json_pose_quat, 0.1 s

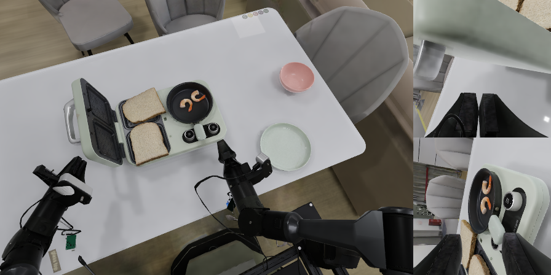R 331 -109 165, 94 -5 -34, -34 -22 -91, 31. L 426 280 170, 83 -40 -39, -52 -31 -80, 0. Camera 156 19 784, 34 -14 -93, -34 -94 2
{"right": {"position": [0.331, -0.109, 0.165], "rotation": [0.341, -0.631, 0.523, -0.461], "gripper": 0.031}, "left": {"position": [0.426, 0.280, 0.170], "rotation": [0.162, -0.613, 0.566, -0.527], "gripper": 0.000}}

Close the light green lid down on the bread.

{"right": {"position": [0.331, -0.112, 0.158], "rotation": [0.328, -0.635, 0.521, -0.467], "gripper": 0.032}, "left": {"position": [0.426, 0.282, 0.173], "rotation": [0.170, -0.615, 0.561, -0.527]}}
